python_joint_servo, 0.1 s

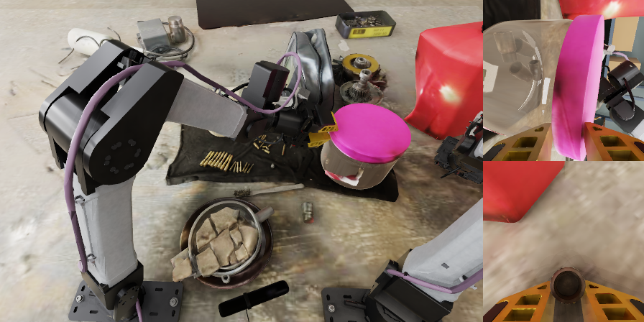R joints -38 104 46 10 0 0, 334 -493 15, 53 -41 -74, -62 -78 -1, 19. L joints -37 112 64 19 44 -70, 323 -163 124, 7 -94 -34, 4 -34 94, 24. Camera -82 3 548, 60 4 -80, 4 -100 -2
right.servo_j([-0.670, 1.811, 0.802, 0.179, -0.003, 0.004])
right.gripper.move(0.019)
left.servo_j([-0.653, 1.951, 1.115, 0.335, 0.776, -1.223])
left.gripper.move(0.024)

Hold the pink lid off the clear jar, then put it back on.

right.gripper.move(0.000)
left.servo_j([-0.653, 1.867, 1.173, 0.235, 0.785, -1.245])
left.gripper.move(0.000)
